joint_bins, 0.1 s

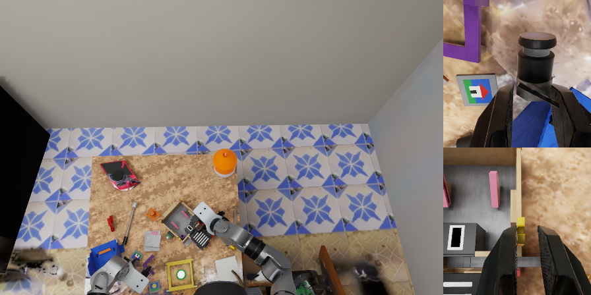R joints -55 -14 47 16 47 48 -10, 336 64 61, 49 51 -71, 73 -68 3, 14. L joints 6 70 -2 0 35 -34 -67, 156 300 34, 1 1 -100, -81 58 0, 24. Camera 73 13 1146, 44 -3 -90, -3 -100 2

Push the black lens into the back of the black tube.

129 126 126 122 130 133 125 40 127 128 128 129 128 128 128 0
